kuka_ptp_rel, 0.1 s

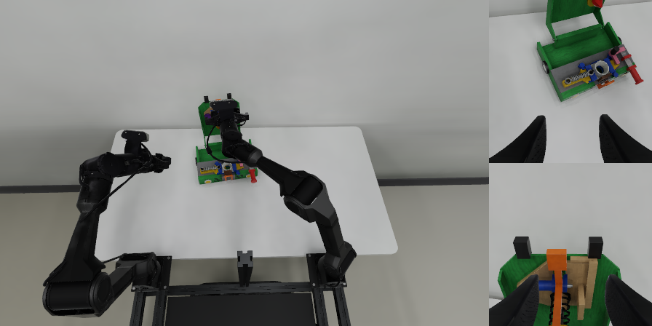R joints 48 123 -109 -71 39 81, 498 49 300, 93 14 -33, 15 -99 -1, 48. L joints 1 62 -61 -24 60 20, 278 236 317, 54 -34 -77, -28 -93 22, 37. Camera -126 -9 991, 50 -1 -87, -2 -100 1

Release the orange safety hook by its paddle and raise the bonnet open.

R: PTP_REL {A1 0.25, A2 -1.25, A3 1.78, A4 -0.71, A5 0.00, A6 0.94}
R: GRIP(59.5)
L: GRIP(37.4)
